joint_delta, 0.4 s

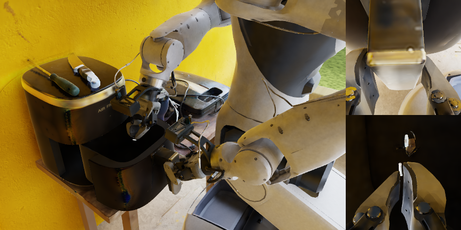R joints -20 -109 -18 -68 -12 1 50, 261 293 161, 0 48 -88, 100 1 1, 1. L joints 169 -92 -97 -120 86 -7 15, 125 302 129, 85 5 -52, 5 -100 0, 42. Camera -204 737 619, 52 -68 -52, -80 -61 0

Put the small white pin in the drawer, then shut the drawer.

R433460459601474468454499 L500500500500500500500458
